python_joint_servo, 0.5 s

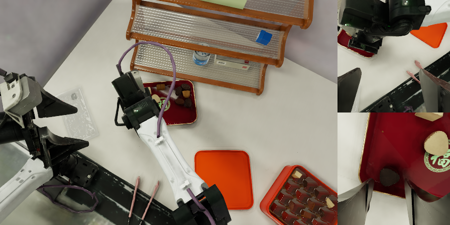R joints 62 142 127 -51 3 7, 268 173 47, 25 33 -91, 79 -61 -1, 45. L joints -2 35 69 -68 35 5, 135 213 319, 70 -56 -44, -50 -83 24, 86. Camera 150 -2 761, 23 14 -96, 51 -86 0
right.servo_j([1.091, 2.482, 2.221, -0.892, 0.055, 0.131])
right.gripper.move(0.045)
left.servo_j([-0.032, 0.612, 1.204, -1.180, 0.612, 0.091])
left.gripper.move(0.086)

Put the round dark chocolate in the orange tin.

right.servo_j([1.086, 2.502, 2.172, -0.836, 0.057, 0.134])
